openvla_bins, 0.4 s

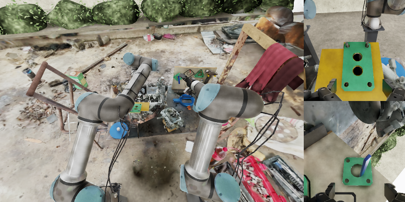R 259 -192 1079, -29 -46 84, -72 -48 -51, 88. L -112 -6 965, 0 100 3, -100 0 4, 82. Camera 924, -2 -63 -77

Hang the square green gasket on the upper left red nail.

123 120 143 127 126 128 255 128 128 128 128 128 128 238
